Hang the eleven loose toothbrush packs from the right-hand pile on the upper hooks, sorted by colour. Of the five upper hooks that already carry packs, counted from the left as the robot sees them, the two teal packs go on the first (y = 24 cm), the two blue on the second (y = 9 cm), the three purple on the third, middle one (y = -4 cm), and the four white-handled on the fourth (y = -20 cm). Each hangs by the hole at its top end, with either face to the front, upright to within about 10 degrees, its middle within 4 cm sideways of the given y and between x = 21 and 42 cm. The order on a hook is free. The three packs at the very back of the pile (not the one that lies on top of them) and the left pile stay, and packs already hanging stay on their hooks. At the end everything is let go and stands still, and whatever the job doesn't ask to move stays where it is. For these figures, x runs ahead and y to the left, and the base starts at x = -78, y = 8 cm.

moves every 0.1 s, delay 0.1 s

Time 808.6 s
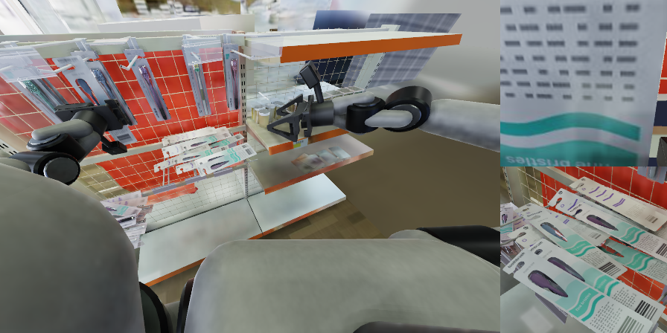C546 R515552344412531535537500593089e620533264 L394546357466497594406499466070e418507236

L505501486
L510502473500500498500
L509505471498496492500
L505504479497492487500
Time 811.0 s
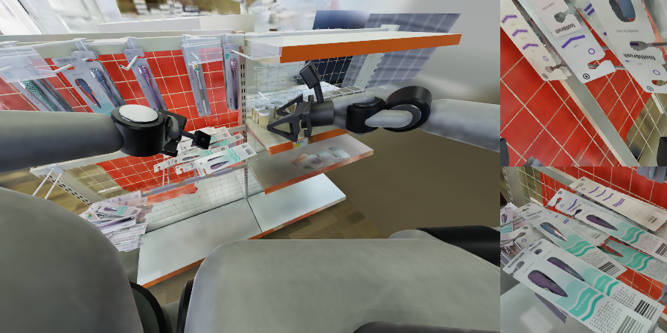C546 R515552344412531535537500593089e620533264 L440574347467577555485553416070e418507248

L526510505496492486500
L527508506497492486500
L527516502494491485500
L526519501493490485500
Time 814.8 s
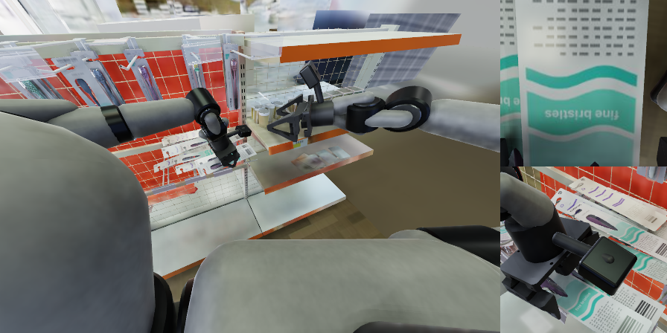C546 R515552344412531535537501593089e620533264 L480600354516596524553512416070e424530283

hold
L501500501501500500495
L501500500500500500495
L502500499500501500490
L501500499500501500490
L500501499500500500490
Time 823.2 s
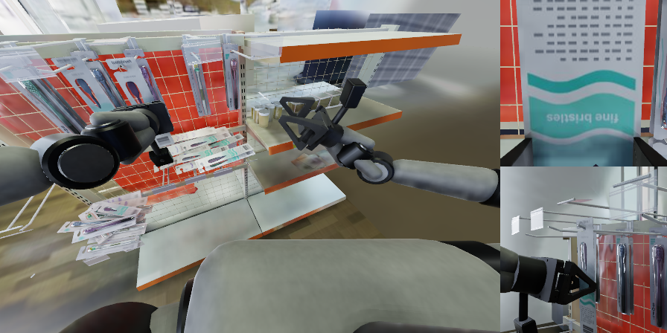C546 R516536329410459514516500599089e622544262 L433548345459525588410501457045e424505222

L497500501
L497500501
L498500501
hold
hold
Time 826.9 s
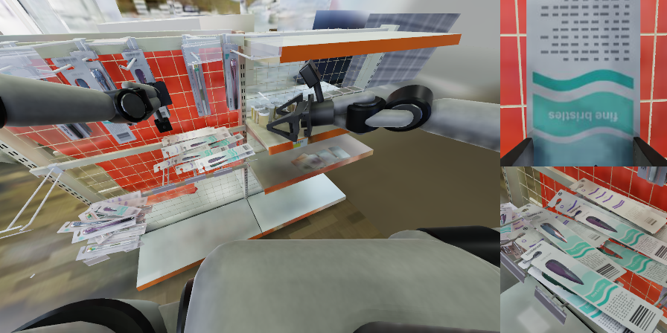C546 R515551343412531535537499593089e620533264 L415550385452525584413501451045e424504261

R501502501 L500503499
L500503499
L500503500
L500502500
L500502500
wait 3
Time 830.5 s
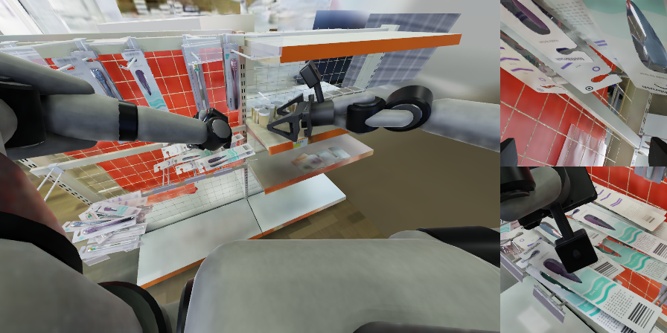C546 R515552344412532536538500593089e620533264 L447584363438572531490532406062e432516284

L500517496494489485500e500504503
L500512501496489486500
L501509503495491484500
L497515498492491484500
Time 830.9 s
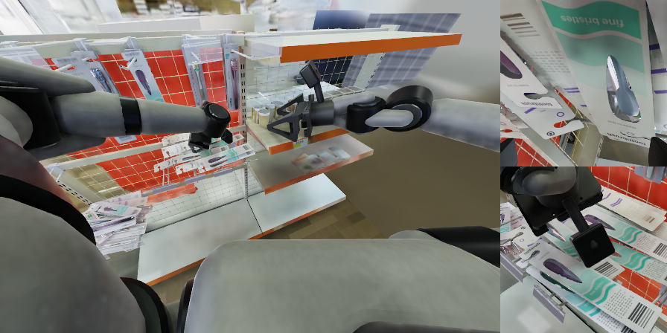C546 R515552344412532536538500593089e620533264 L448589363452586518510526404062e431519286

L491515496491491484500
L492512497491492484500e493504497
L491509498492493484500e495500496
L491505500494494486500
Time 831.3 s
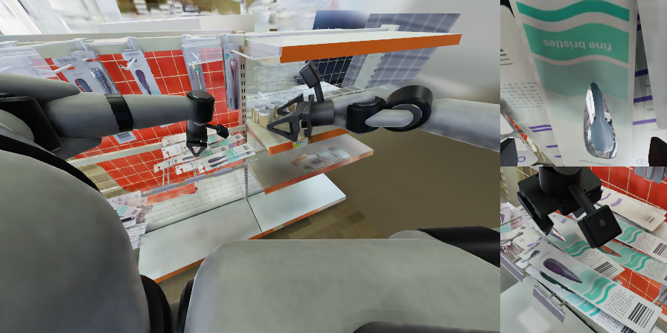C546 R515552344412532536538500593089e620533264 L447595361473596502525509404062e428523285

L493500502497496491500
L494505498496497493500
L496508496495497491500
L493507497495496490500
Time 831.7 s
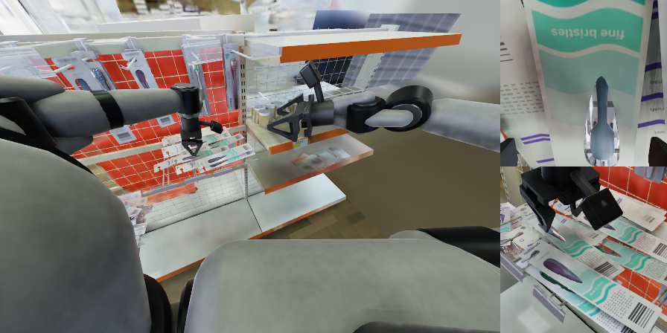C546 R515552344412532536538500593089e620533264 L445595362486599496530500405062e427523284

L493505497496497493500e499498498
L496504497497498496500e501496499
hold
L501498503
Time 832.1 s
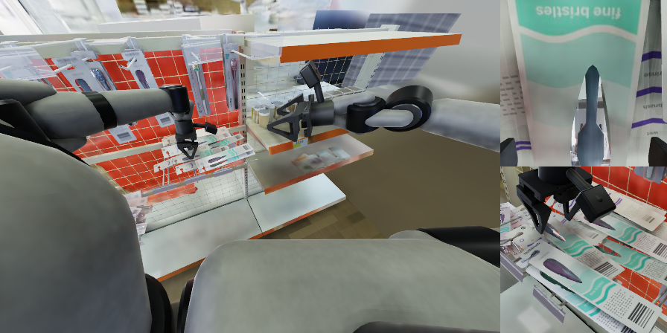C546 R515552344412532536538500593089e620533264 L442598360495599489534492406062e426524283

L502498502
L501499502
L501499502
hold
hold
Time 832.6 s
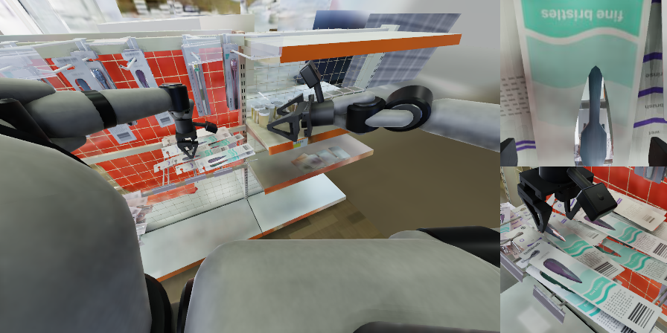C546 R515552344412532536538500593089e620533264 L442597361495599490534492406062e426523283

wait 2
L501504500
L502508500499500499500
L502510499
L500511498
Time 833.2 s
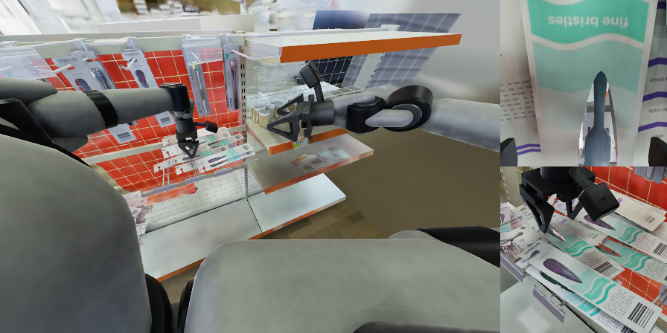C546 R515552344412532536538500593089e620533264 L443598362495599490534493406062e426524284

L500511497
L500509498
L500509498
L500510497e502499501
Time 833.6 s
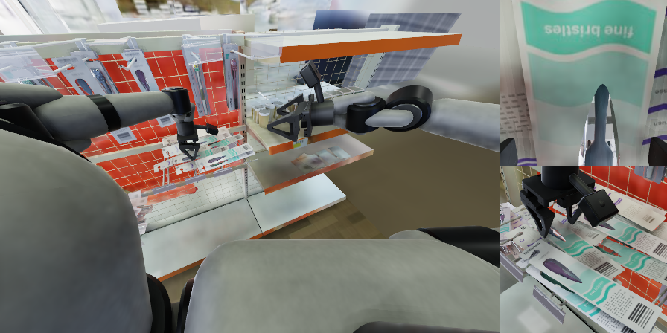C546 R515552344412532536538500593089e620533264 L443600361496599490534492406062e426525284

L499508497e502498501
L499505497
hold
hold
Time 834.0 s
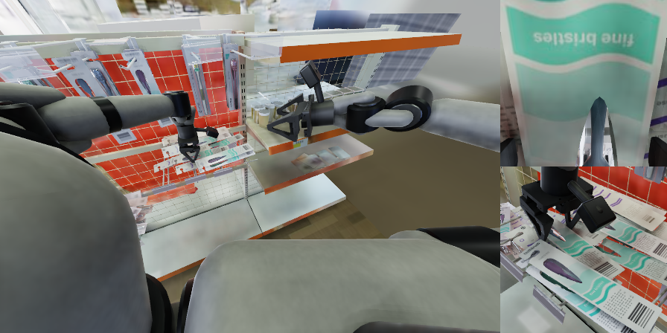C546 R515552344412532536538500593089e620533264 L443603361496599489534491406062e427525284

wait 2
L499501500500500501495
L500501500500500501495
L500501500500500500490
L499501499500500500492
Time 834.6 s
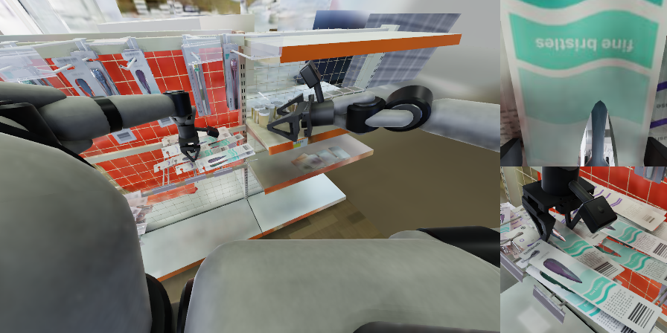C546 R515552344412532536538500593089e620533264 L443603361496599490534491406056e427525285

L498501499
hold
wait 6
R500498497501499504500 L499499500500500500495
R500495494502497509500 L500497500500500500495
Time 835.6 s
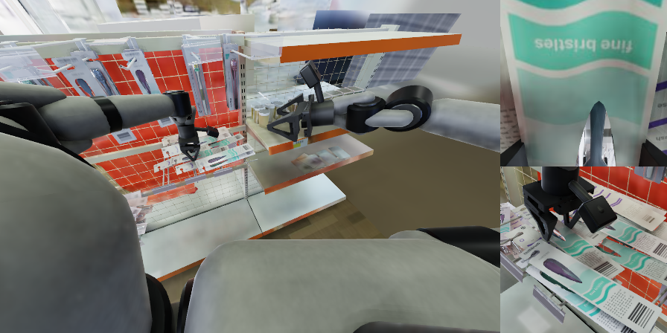C546 R515552344412531536538500593089e620534264 L443603361496599490534492406049e427525285

R500492491503496511500 L500496502500496500494
R499494489503496510500 L499496504500492500500
R499494489504496510500 L500488504500494500500
R500494489504496510500 L504481504501499500500
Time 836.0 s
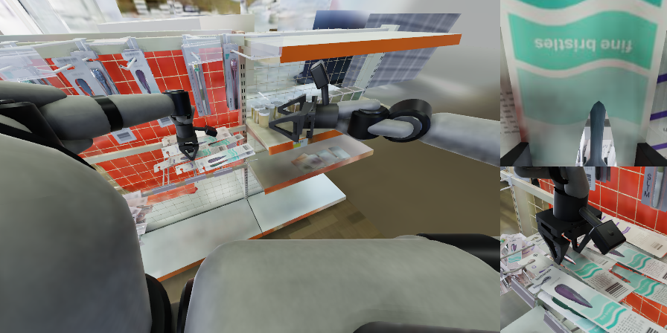C546 R515548342408517534535502594089e621539261 L441602361495599490539492408046e427524285

R500494490503496510500 L510478508506502506507
R499494490503495510500 L513482510511503511500
R499495489504495510500 L514484508512505514500
R499495489504496510500 L509483504511506514500
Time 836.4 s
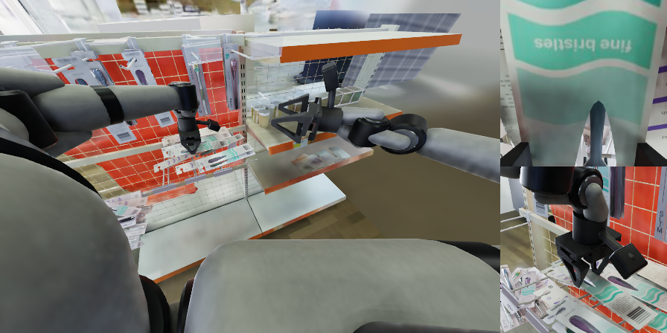C546 R516545339405502530530503595089e622543258 L444595363485599499538505408046e428521285

R499495489503496510500 L499477500511507514500
R499495489503495510500 L494473496510508515500
R500495489504495510500 L485470491509509516500
R499495489504496510500 L482468489508510515500
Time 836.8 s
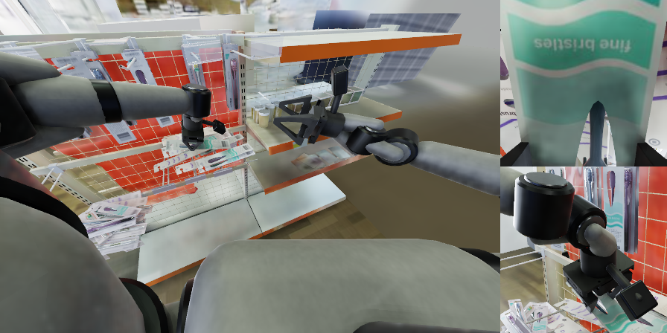C546 R516542336404487526526503597089e622546257 L444588362465593514524523406046e429515281

R499495489503496509500e502497503 L480467487506510514500
R497496487503495509500e502495505 L478468486506510515500
R496490489505496505500 L487479491504507509500
R498489490505496506500 L488481491503507509500
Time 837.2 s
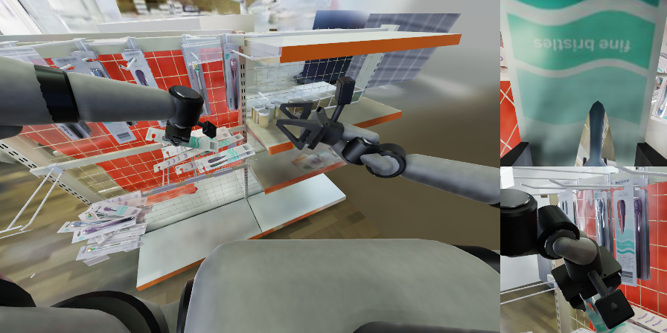C546 R517541333406474523522505597089e622547258 L435577355450583526506533406046e427506270

R498493488504495508500 L483477487503510513500
R499493488504496510500 L480475483504512515500
R499495489503496510500 L479474485505511515500
R498498492502497506500e499492509 L481478486505511516500
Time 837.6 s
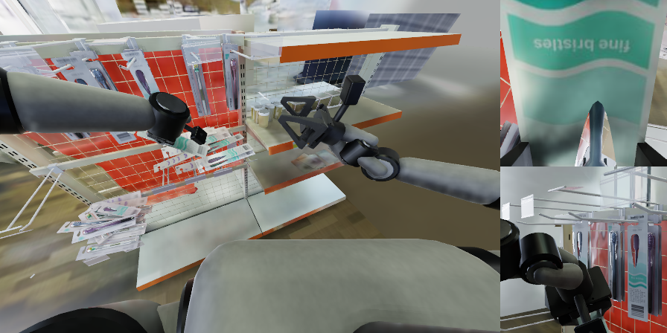C546 R517537330409462517518500598089e622546259 L428570349440571536486536408046e426502259

R498501496e500491507 L483482487505511516500
R497496495502498499500 L486485488505511515500
R498494494503498500500 L487486489505511515500
R498497495 L489488490505511515500
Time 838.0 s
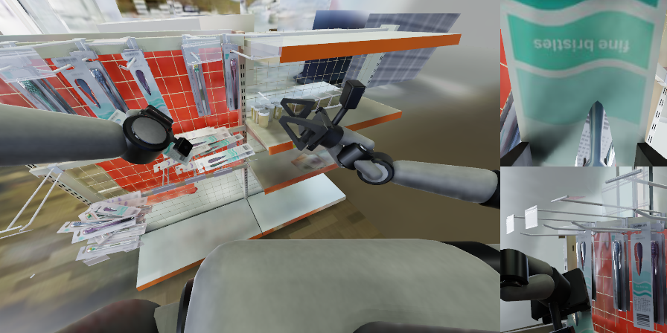C546 R517537330410459516517502599089e622544261 L421564343432554550464535413046e425499247

R498498495 L490490491506510515500
R498499496 L492492492506510515500
R499499498 L492494492506510516500e494510482
R499499498 L492493493507510516500e493512482
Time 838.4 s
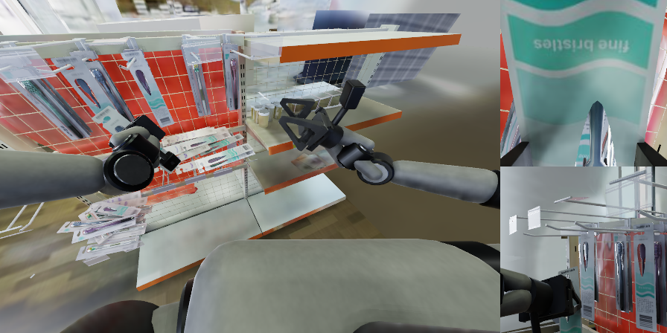C546 R517537329410459515516502599089e622544261 L416562339431534564443530423046e425500238

L489499489505509514500
L487501487504508514500
L487494490505508515500
L485492488504508516500
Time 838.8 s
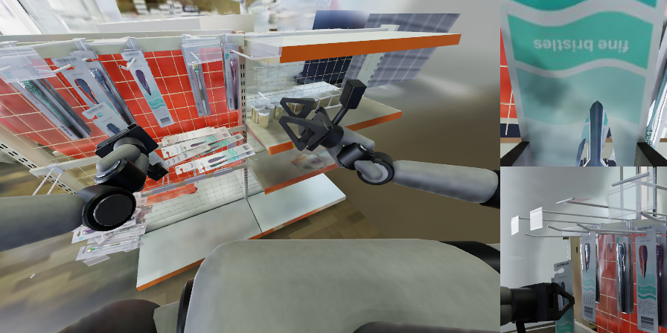C546 R516537329410459515516501599089e622544261 L414559336436514576427522435046e423505230

L483490487504509516500
L480482485503508515500
L479476484502506514500
L486479490502503508500
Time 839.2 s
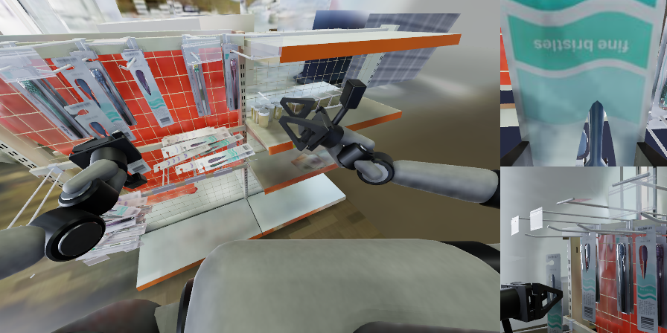C546 R516537329410458515516501599089e622544261 L408555330446498584416507446046e423509219

L491478495502501504500
L497474499501502504500e507499484
L497475499502501503500e506495490
L498493497
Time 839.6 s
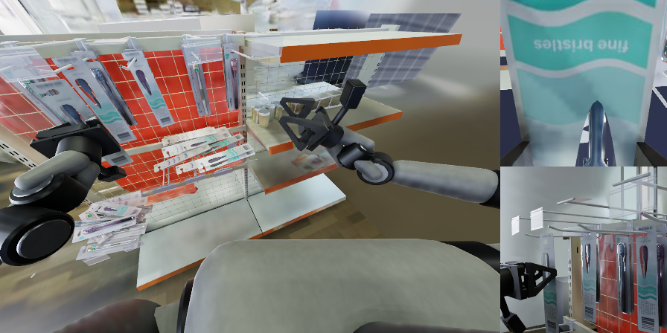C546 R516537329410458515516501599089e622544261 L405542329449490586414502449046e426512208

L498499496497499499500
L499484500
L501485502
L500490501e503496499
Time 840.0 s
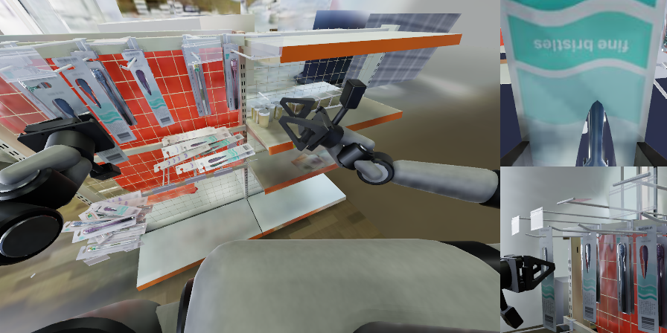C546 R516537329410458515516501599089e622544261 L404541328449492586414500449046e428511205

L500490500e503495499
L501494500
L499497499
L500492501
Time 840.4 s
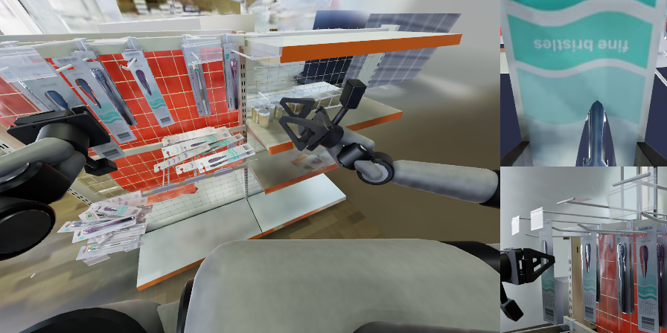C546 R516537329410458515516501599089e622544261 L404537328449491585414500449046e429510204

L501493501
L501496501
L500497501
L501497501
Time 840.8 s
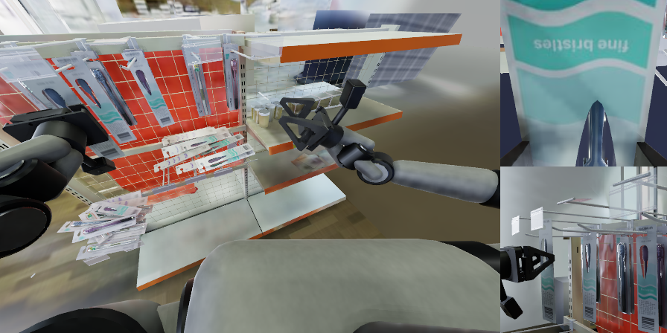C546 R516537329410459515516501599089e622544261 L404536328449492585414500449046e430510203

L501497501
L501497501
L500497501
hold
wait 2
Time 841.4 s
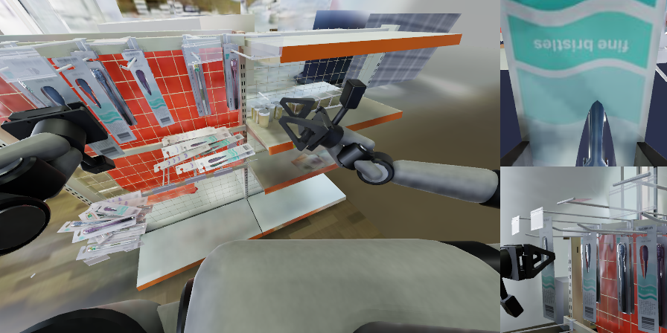C546 R516537329410459515516501599089e622544261 L404535328449492585414500449046e429510203

hold
R500505506498502493500 L500501503498501500500
R500510511496504486500 L499502506496501500500
R501511515495506484500 L498501508
R502511515495507484500 L497502509
R501511515496507483500 L498505510
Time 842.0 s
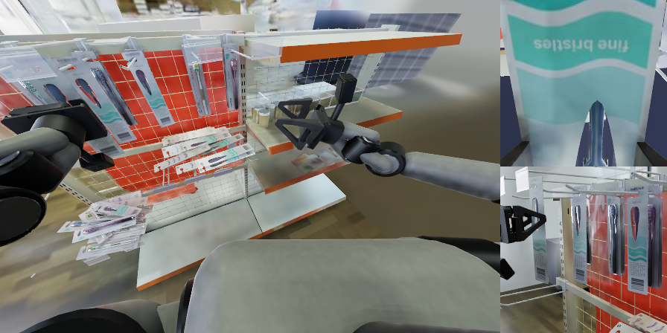C546 R515541332405477520520503598089e623544259 L404535330450494586414499450046e429509205

R502511515496507484500 L498508511
R502511515495506484500 L498508514
R502511516495506484500 L497509516
R503508516496506486500 L493506519500503500500
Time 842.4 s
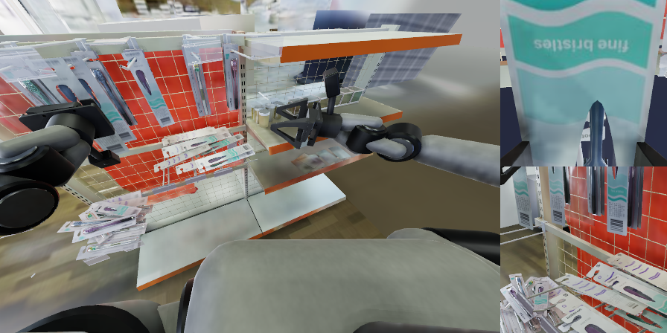C546 R515546336404502527527502596089e623541259 L404537335451495587413499450046e426508210

R502507512496505489500 L492503521501506500500
R502506510497505491500e497497504 L492502518501506500500
R503505509497504493500e497500504 L496504515500505500500
R504511509495504495500 L497502512500504500500
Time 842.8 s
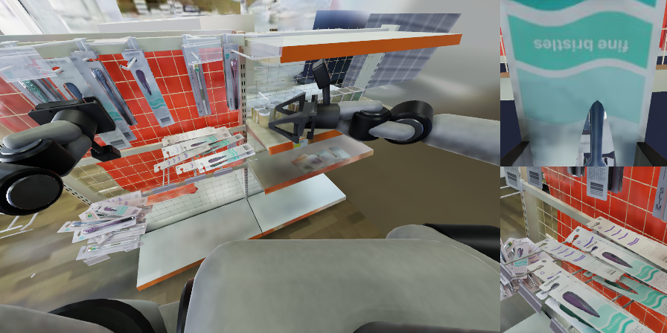C546 R514547340407517532532498595089e621536261 L401538342456494590410499456046e423506218

R504514508495504495500 L496502510
R503507508497503495500 L496502509500502500500
R503505508497503495500 L497502508500503500500
R503504508497504495500 L497501507
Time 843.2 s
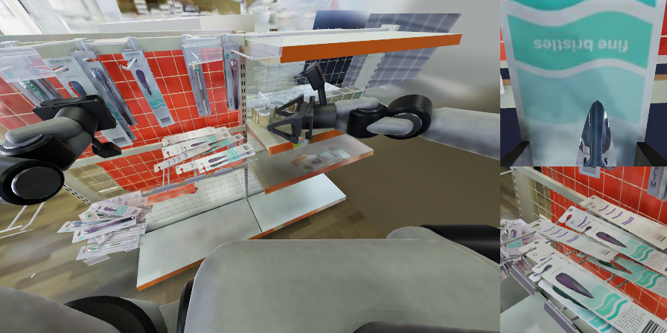C546 R515550341409525533534499594089e621534262 L399539346460495591409499460046e422506222

R503505507497504495500e497500504 L497501507501502500500
R503504506497503497500e498503503 L498501507
R503505505497502500500 L498501504
R504508504497502500500 L499501502
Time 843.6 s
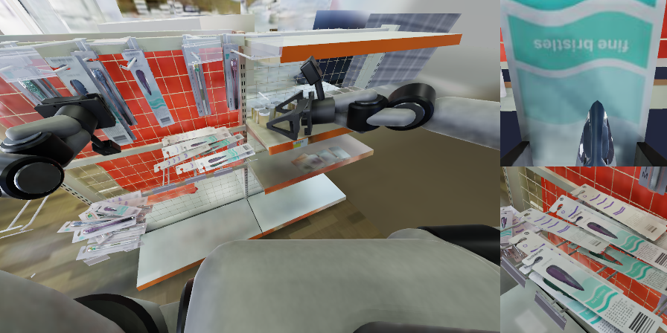C546 R514550343411530535536498593089e620533264 L399539348462495592408499462046e421506224

R504505504
R504504504
R504504504
R503504502
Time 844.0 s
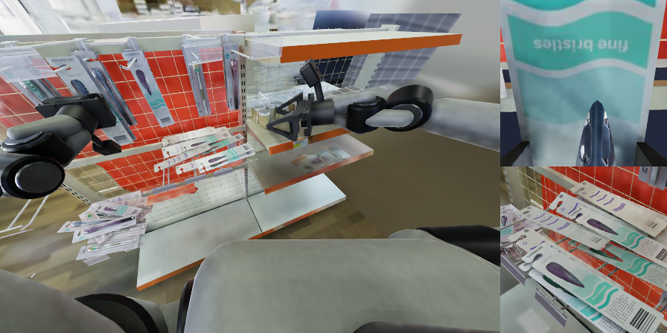C546 R515551343412531535537499593089e620533264 L399539348462495592408499462046e421506224

R501502501
hold
hold
hold
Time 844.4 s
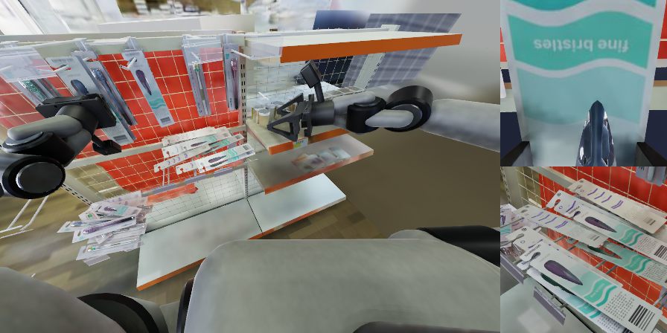C546 R515551344412531536537500593089e620533264 L398539348462494592408499462046e421506225

L500501500500501500518
L500501500500501500518
L499501499500500500510
hold
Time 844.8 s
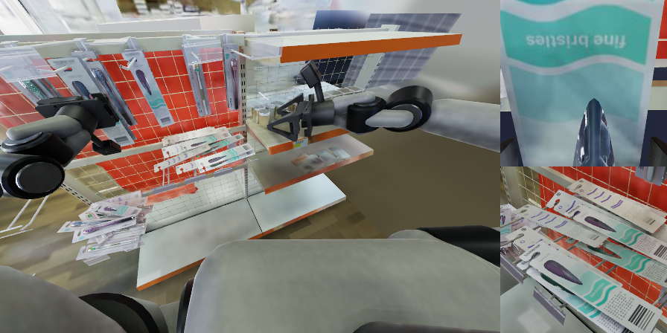C546 R515551344412531536538500593089e620533264 L398539348463494593407499462062e421506225

hold
hold
L506502486499499499500
L512503473
L514510477497494494500
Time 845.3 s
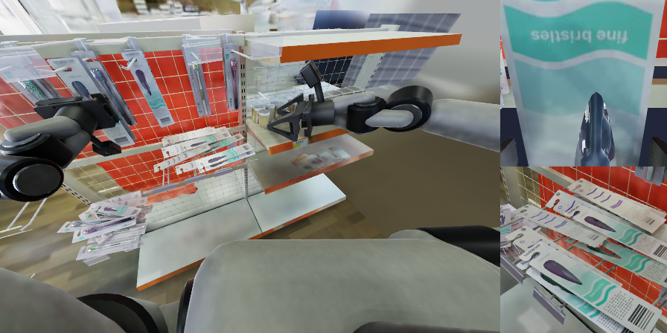C546 R515551344412531536538500593089e620533264 L400539346463494593407500463062e422506223

L510516489495488489500
L515519501495488487500
L516522505494489487500
L515523508494489487500
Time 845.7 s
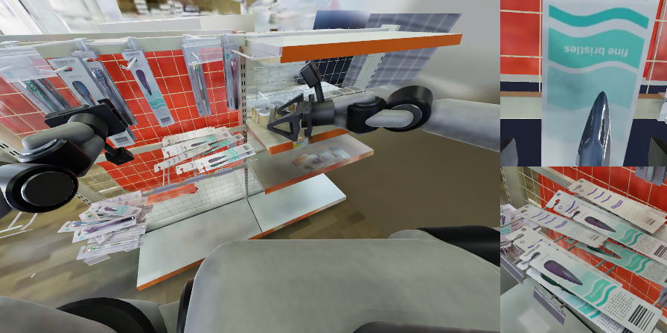C546 R515551344412531536538500593089e620533264 L404544341449505586415511448062e423506219

L516523509494489487500
L516521510495488486500
L517520510495489486500
L517522510495489487500
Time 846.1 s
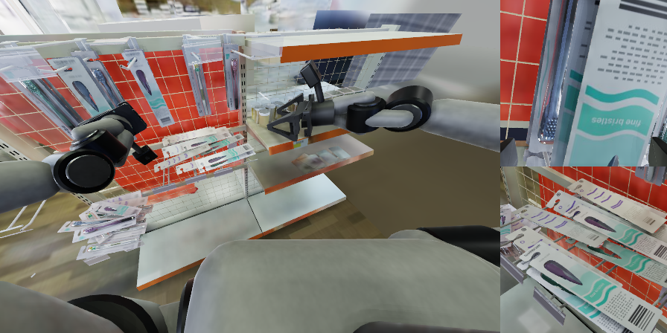C546 R515551344412531536538500593089e620533264 L409552345437523574429522433062e420506229

L516522510495489487500
L517523510494489486500
L516522510494489487500
L515523509494489487500
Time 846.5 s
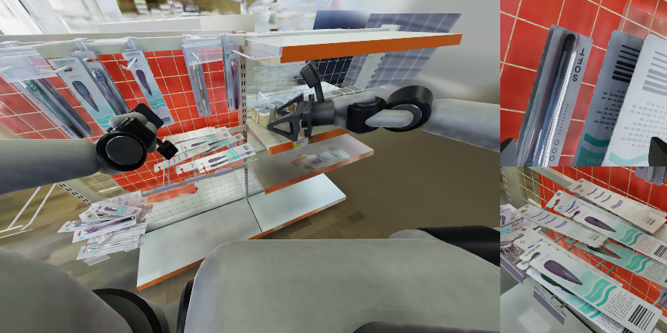C546 R515551344412531536538500593089e620533264 L415560348432541561447530421062e419507242

L513523509494488487500
L514522509495488487500
L515523509495488487500
L515524508494488487500
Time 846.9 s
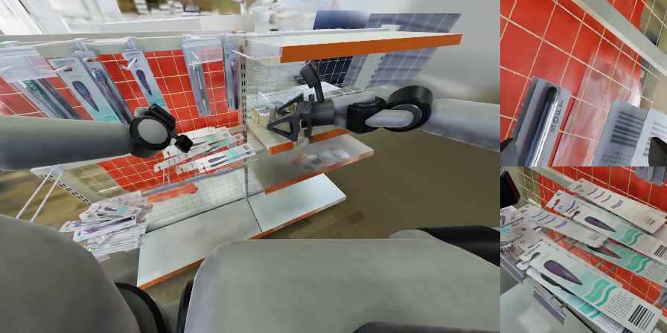C546 R515551344412531536538500593089e620533264 L419568352432557546468533411062e419509255

L514523508494488487500
L515523508494488487500
L514523508494488487500
L514524508494489486500
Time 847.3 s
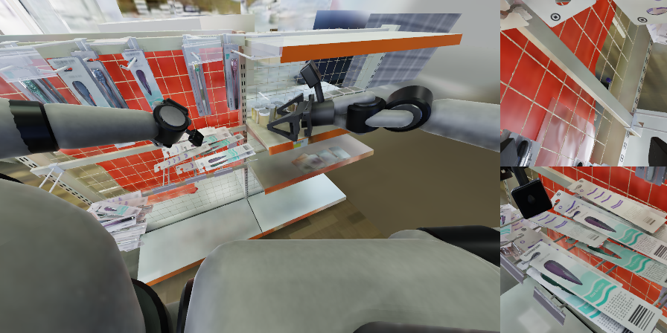C546 R515551344412531536538500593089e620533264 L424576356438573529491530405062e421513266

L514523509494488486500
L514524508494488487500e512508525
L515524508494488487500e513507524
L516520511496489487500
